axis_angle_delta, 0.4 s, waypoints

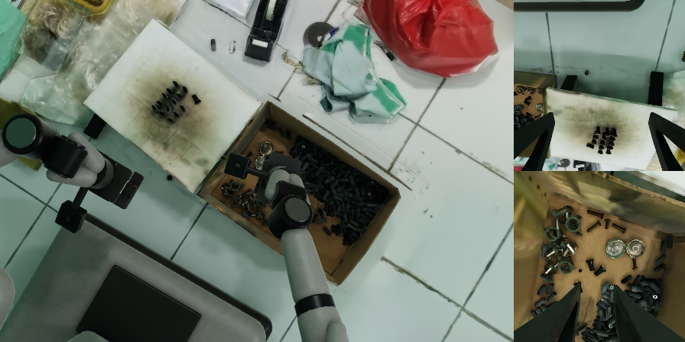R 455 -81 127, -1 25 -97, 98 18 4, 31. L 302 171 275, -2 -5 -100, 0 100 -5, 89. Camera 370 -105 1462, 6 4 -100, 49 -87 0

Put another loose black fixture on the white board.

right position: -1.8 -5.6 -6.0; rotation: -0.49 0.09 0.87 9.1; gripper: 3.2
